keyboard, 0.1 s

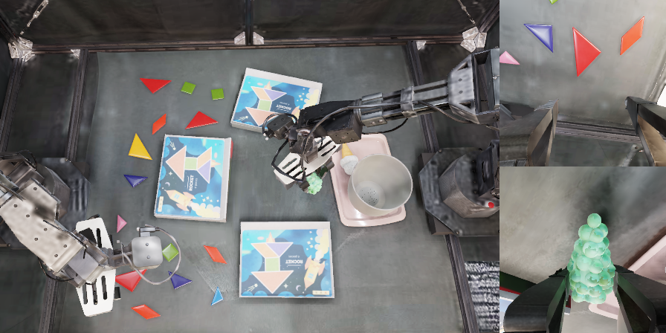R 141 879 311, 15 98 -15, 80 -3 60, 30. L -254 784 100, -2 100 0, 23 1 -97, 62. Camera 918, 0 93 37, 100 0 0

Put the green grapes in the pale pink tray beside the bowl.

R> d6 r8 w9 e2 x11
